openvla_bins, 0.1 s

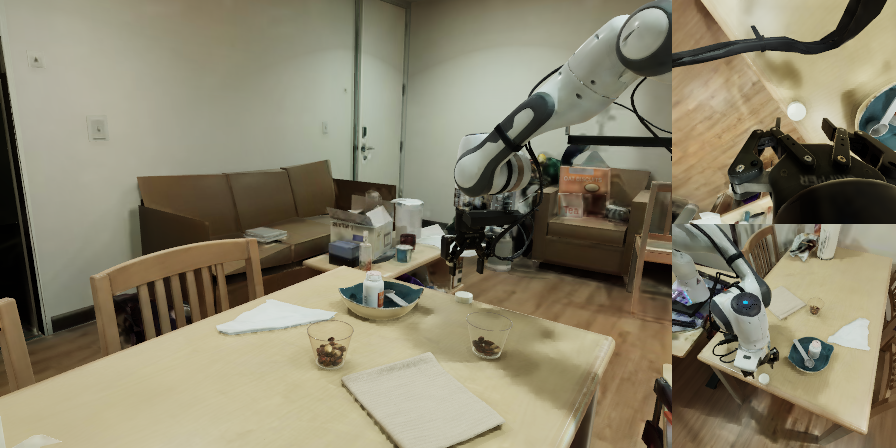R 332 124 1155, -1 97 24, -97 5 -25, 74. Camera 459, 1 -97 -23

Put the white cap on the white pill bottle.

128 137 130 128 128 128 213
